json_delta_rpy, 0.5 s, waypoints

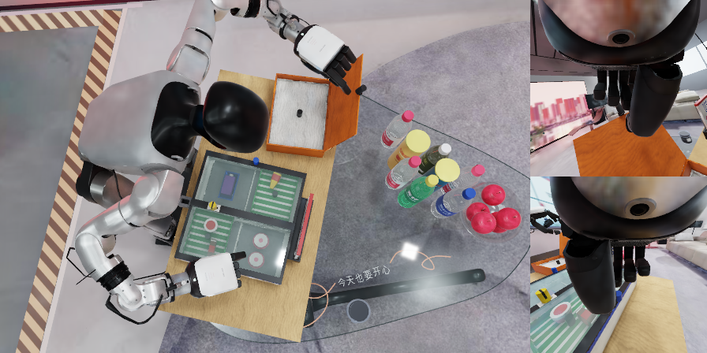R 125 -232 278, 2 25 -97, 88 45 13, 35, tips 6 87 208, -10 172 200, -14 78 131, -32 79 122, -52 87 116. L 345 245 408, 38 -44 -81, -48 66 -58, 33, tips -57 -94 195, -71 -173 185, -50 -79 119, -66 -79 108, -83 -83 96. Camera 234 -315 1457, -4 27 -96, 99 16 0

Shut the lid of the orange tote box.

{"right": {"position": {"x": 0.0, "y": 0.0, "z": -0.1}, "grip": 0.35, "thumb": {"thumb_x": 0.0, "thumb_y": 0.5, "thumb_z": 0.1}, "index": {"index_x": 0.0, "index_y": -0.7, "index_z": 0.0}, "little": {"little_x": 0.1, "little_y": -0.1, "little_z": -0.3}}, "left": {"position": {"x": 25.1, "y": 1.4, "z": 15.3}, "rotation": {"roll": 20.4, "pitch": -8.6, "yaw": -9.8}, "thumb": {"thumb_x": -0.1, "thumb_y": -0.5, "thumb_z": 0.1}, "index": {"index_x": 0.0, "index_y": 0.6, "index_z": 0.0}, "middle": {"middle_x": 0.1, "middle_y": 0.0, "middle_z": -0.2}, "ring": {"ring_x": 0.0, "ring_y": 0.0, "ring_z": -0.1}, "little": {"little_x": 0.0, "little_y": 0.0, "little_z": -0.1}}}
